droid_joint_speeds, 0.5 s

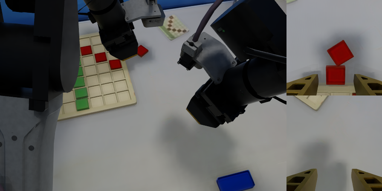R joints 33 61 37 -36 -1 0, 213 -84 90, 40 29 -87, 57 -82 -1, 40. L joints -22 134 110 -59 17 67, 426 3 25, 0 -31 -95, -100 1 0, 40. Camera -40 95 546, 53 -15 -84, -27 -96 0

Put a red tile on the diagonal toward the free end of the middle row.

[0.00, 0.00, 0.00, 0.00, 0.00, 0.00, 0.57, 0.00, 0.04, 0.01, -0.01, 0.00, 0.00, 0.57]
